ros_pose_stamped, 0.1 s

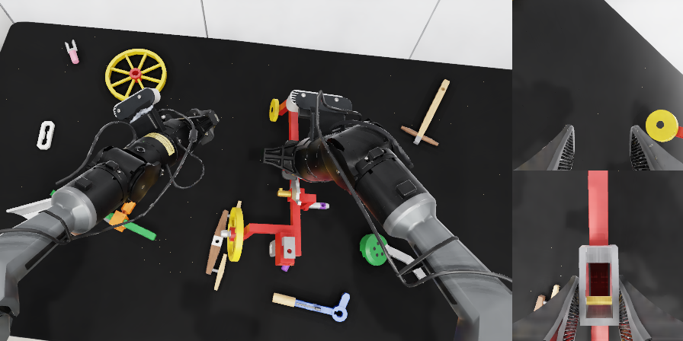R 385 -45 120, 31 26 -92, 8 -97 -24, 23. L 456 118 87, 70 -30 -64, 23 -76 60, 38. Camera 103 -8 800, 36 3 -93, 9 -100 0
right_pose: {position: {x: 0.3855, y: -0.0447, z: 0.1204}, orientation: {x: -0.979, y: -0.022, z: -0.160, w: 0.128}}
right_gripper: {position: 0.0229}
left_pose: {position: {x: 0.4562, y: 0.1180, z: 0.0871}, orientation: {x: 0.878, y: 0.227, z: 0.335, w: 0.258}}
left_gripper: {position: 0.0379}

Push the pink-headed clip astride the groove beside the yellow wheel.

right_pose: {position: {x: 0.3534, y: -0.0308, z: 0.1323}, orientation: {x: -0.977, y: 0.014, z: -0.191, w: 0.095}}
right_gripper: {position: 0.0000}
left_pose: {position: {x: 0.4753, y: 0.1513, z: 0.0750}, orientation: {x: 0.890, y: 0.224, z: 0.343, w: 0.200}}
left_gripper: {position: 0.0371}
